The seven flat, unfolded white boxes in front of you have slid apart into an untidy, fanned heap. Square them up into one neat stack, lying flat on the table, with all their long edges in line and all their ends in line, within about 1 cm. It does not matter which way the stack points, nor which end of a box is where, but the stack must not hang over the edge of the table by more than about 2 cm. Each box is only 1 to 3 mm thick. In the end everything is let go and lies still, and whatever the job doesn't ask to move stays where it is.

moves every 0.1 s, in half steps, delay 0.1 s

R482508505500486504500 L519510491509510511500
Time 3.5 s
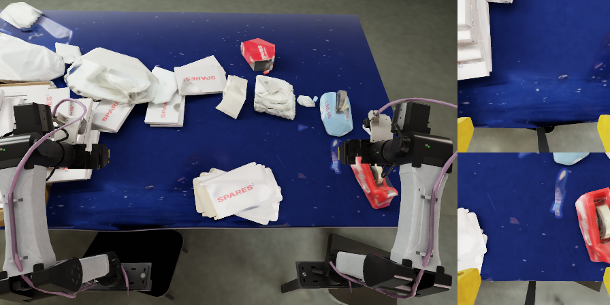C561 R596667344499589546600500501094 L406669342503589545600498497095

R463518510500474508500 L539520480519520519500
R445528517499466510500 L558526469525524526494
R431532522499462512500 L560514470532522526494
R428528524501464512500 L551508481533516524500
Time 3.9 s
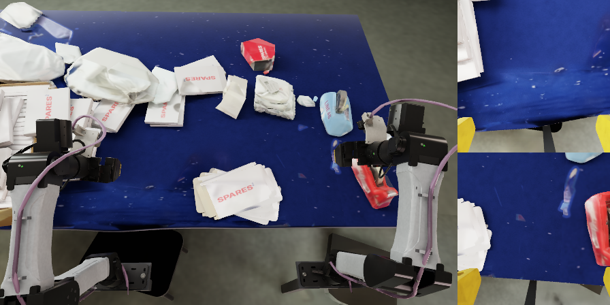C561 R592671344493590544599503510094 L414675336503588548599505484091

R428528526503466512494 L547514487531512522500
R430528526503466512494 L547518489531508522500
R432528526503468512500 L545518489529506520500
R430528528503466514500 L545514487531504518494
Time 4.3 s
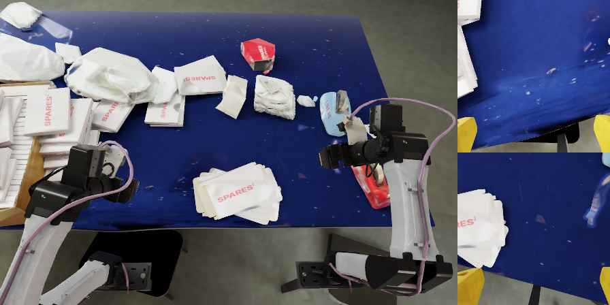C561 R582676347482589541596508526089 L426681330502582557593520469089

R428530526503466514500 L545514489533502518494
R430528524503466514500 L543516489533502518500
R428528524503466514500 L543516489533500516500
R428530524503466514500 L543516489533500516500
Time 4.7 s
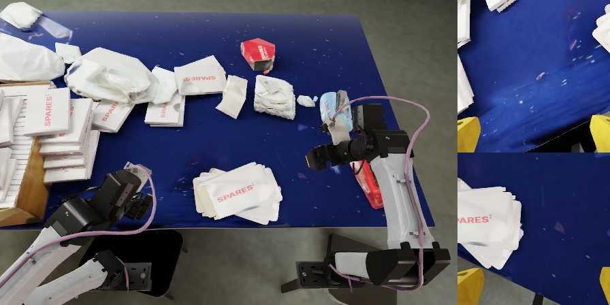C561 R572681350472589537591513540089 L438687325502575566584534459084

R431530522503466514500 L541514488533498514500
R429532522503466514495 L543516489533500514494
R429532522503466514495 L545518489533500514494
R429530520503466514500 L545520489533500514500
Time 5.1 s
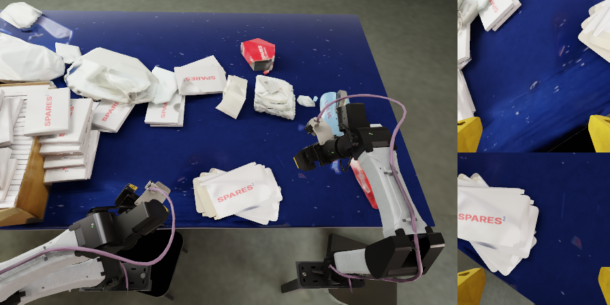C561 R563687353462587532583517553086 L447692320503567574576547455080

R429532518501466514500 L547520487533504512500
R429534518501466514500 L549520487533506510500
R431532516501466514500 L549518487532506508500
R431536514501464516500 L553520487531508510493
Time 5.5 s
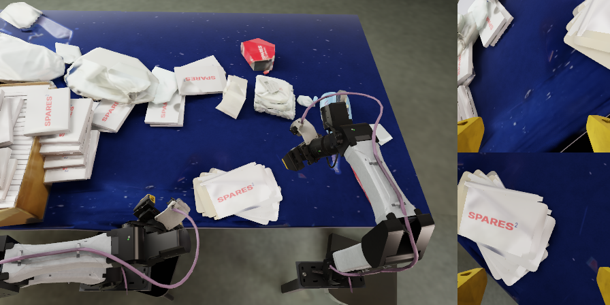C561 R555692356455586526575520563084 L456699315502560580566559454078

R429536514501464516500 L557522485533510512493
R431536512501466516500 L555522485531510512500
R429538512501464516494 L557522485531512510500
R431538512501464516494 L559524486531514510500
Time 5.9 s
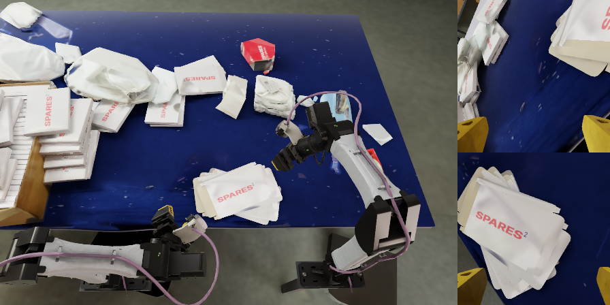C561 R546699359448584518563524574084 L466705311505551586555571455072

R433534512501466516500 L557524487531516512500
R433532512501464516500 L561526486531516514494
R431526516505464518500 L563526486531518516494
R433524516505466518500 L563524486529518516500
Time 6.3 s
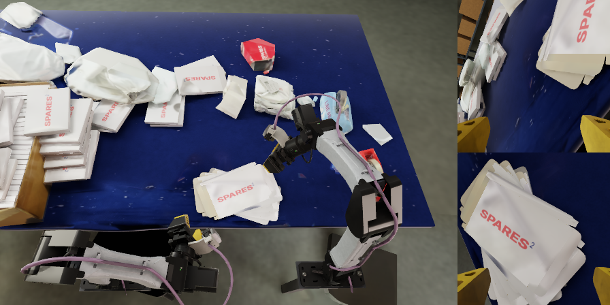C561 R538708361443582507551528581079 L476713307510542590545579459069

R433530512503464520500 L569524486529520514500
R433532512503464520500 L573524486531522514500
R437532510501466518500 L571524486529522516500
R439534508501464518495 L571528486531522516494
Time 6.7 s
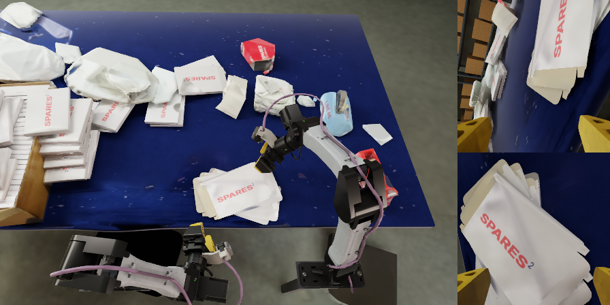C561 R529716364438578497534531589079 L487722304517533593530588463066

R440538506501464518495 L571532488531522518494
R444538503499464518500 L569534490531520518500
R448544495497464518500 L572534494529520518500
R452548493495464518500 L576532497529520516500
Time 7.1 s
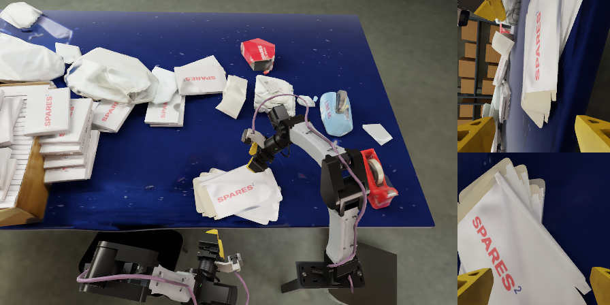C561 R521724367435575489519530594074 L497731301526525593514595471061

R456546491495466518500 L572528500527518514500
R463546488493468518500 L568520510525518510494
R469540484493470516500 L559508520524514505494
R475532482493474514500 L553502525518512503500
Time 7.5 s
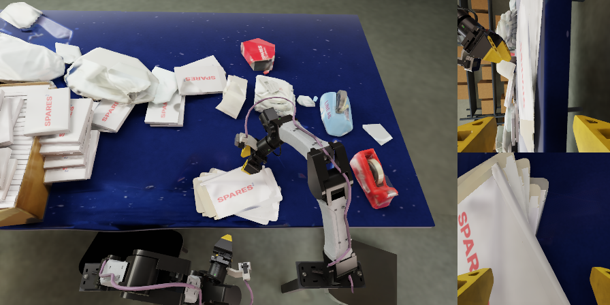C561 R516732369434572480505530595074 L506740300534519592500598480058

R479526481491476513500 L547498521514512501500
R481520479491480511500 L547492513510512497500
R483514479489484511500 L540492508508512494500
R485512477489488509500 L531494512504508494500
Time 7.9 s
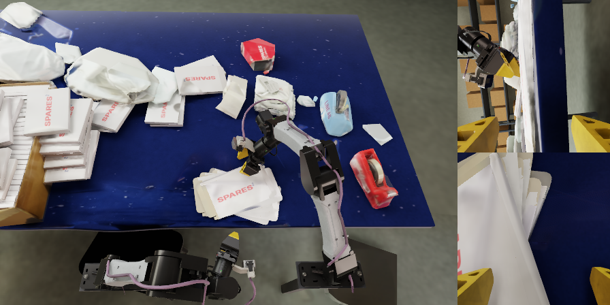C561 R514738370434570473493529595074 L511743304538513592493599489055

R487510479490492507500 L525496516502506494500
R487510479490494505500 L523496517500502494500
R487512481490496505500 L521500517500502494500
R487514481490496505500 L519504517
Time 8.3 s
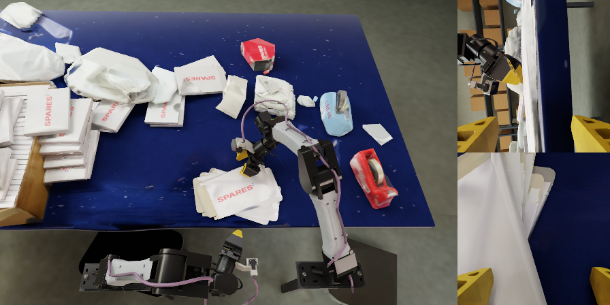C561 R514740369434570472490529595074 L514743306540511591493599491055

R487514483490498505500 L515506515
R489514481490498505500 L511504511
R489514481488498505500 L510500505
R491514479488498503500 L510500503
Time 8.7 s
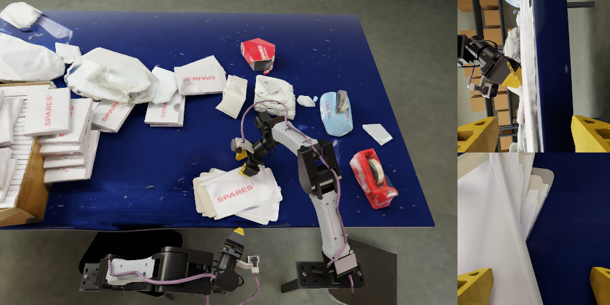C561 R513740370434569472489528595074 L515743307540511591493599491055

R491514477486498503500 L510500503
R491514477488498503500 L508500502
R493514480488498501500 L504500502
R497514482490498499500
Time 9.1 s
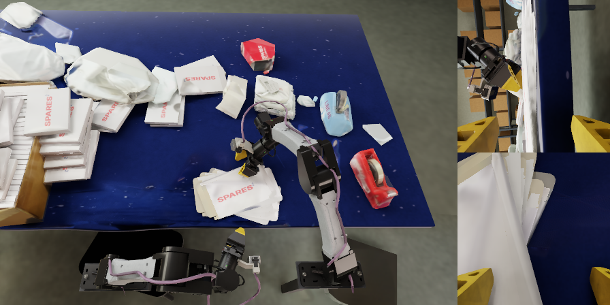C561 R512740369432567471488529595074 L516743308541511591495599491055

R501514484492498498500
R505514486492498494500
R507514488494498494500
R507514490494500492500
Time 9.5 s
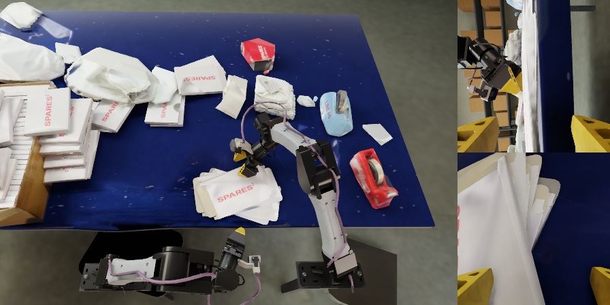C561 R511740368430565469487531594074 L516743308541511591495599490055

R507516490496500492500
R506514492496500492500
R506514492496500492500
R506514492496500492500
R506514492496500492500
R506514492496500494500
R506514492496500494500
R506514492496500494500
R507506488496500492500
R507496486496500494500
R506494474496500494500
R506496462496500494500
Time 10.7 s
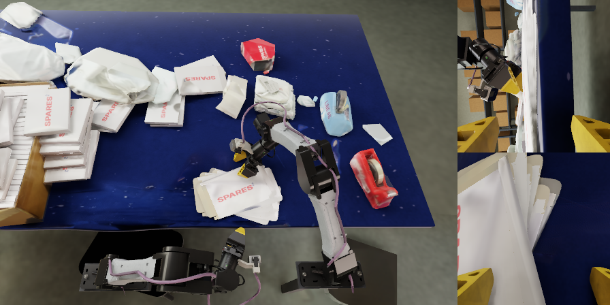C561 R511740368430565469486531594074 L516743308541511591495599490055

R507496454496500494500
R509496458500502494500
R508498464502502494500
R510498467504502494500
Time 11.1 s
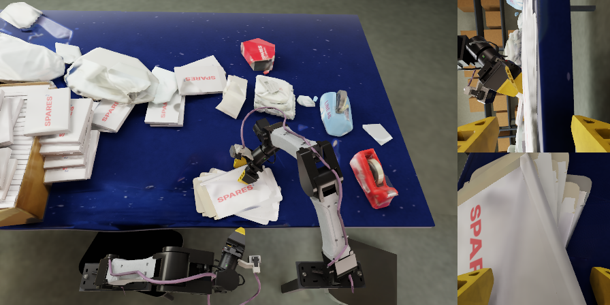C561 R512739360431563466485534593074 L516743308541511591495599490055

R508498468504502494500
R508498466504504494500
R508498466502504492500
R508498466502504492500
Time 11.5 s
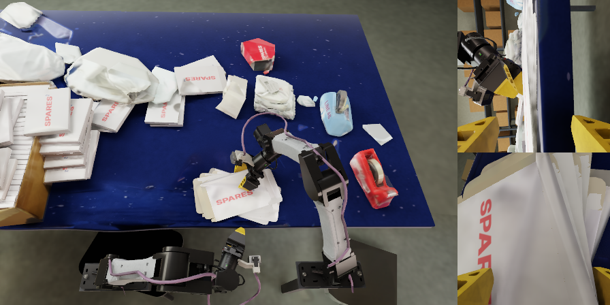C561 R512740354431564466485533593074 L516743308541511591495599490055

R508498464500504494500
R509496458498504494500
R509496452496502494500 L500500500
R509496454498502492500 L500500502
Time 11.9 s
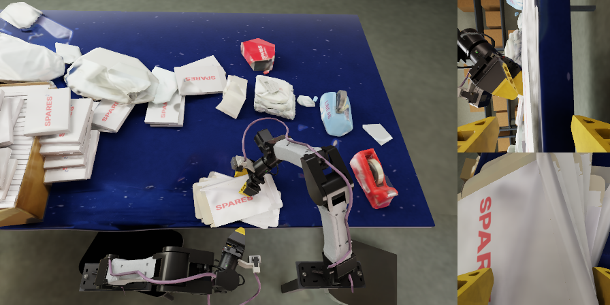C561 R512740349430564467485532594074 L516743308541511591495599490055

R509496456498504494500 L500500502
R509496454498504494500 L498500500
R509496450496504494500 L500498500
R509496454496504492500
